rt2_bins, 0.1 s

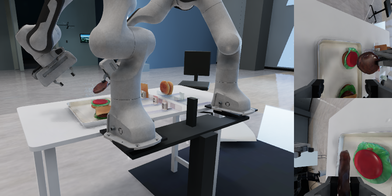R 398 204 133, -6 81 -58, 3 -58 -82, 16. L 414 400 170, -7 -60 -79, -7 -79 61, 62. Camera -683 689 349, 79 -56 -25, -58 -82 0

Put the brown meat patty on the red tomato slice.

0 128 129 126 128 128 128 212 128 128 128 128 128 128 52
